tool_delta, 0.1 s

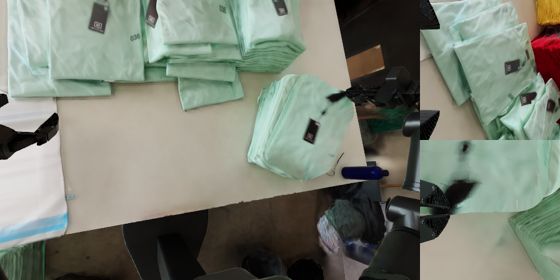R 775 520 308, -12 92 38, 40 -31 86, 9. L -253 608 167, 28 56 78, 95 -2 -33, 105. Camera 758, 34 93 16, 94 -34 0

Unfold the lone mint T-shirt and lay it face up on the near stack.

R521502518501502491491
